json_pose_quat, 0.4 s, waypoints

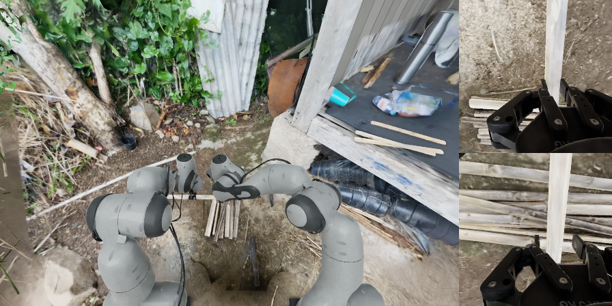R 528 102 92, 0 1 -100, -100 -1 0, 55. L 530 259 96, 0 0 -100, 100 0 0, 25. Camera -87 36 1141, 68 2 -74, 2 -100 -1
{"right": {"position": [0.528, 0.102, 0.092], "rotation": [0.002, -0.709, 0.705, 0.003], "gripper": 0.055}, "left": {"position": [0.530, 0.259, 0.096], "rotation": [0.001, -0.706, -0.708, 0.002], "gripper": 0.025}}

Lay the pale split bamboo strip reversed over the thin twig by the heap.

{"right": {"position": [0.530, 0.102, 0.094], "rotation": [0.001, -0.710, 0.704, 0.002], "gripper": 0.015}, "left": {"rotation": [0.001, -0.707, -0.708, 0.002], "gripper": 0.000}}
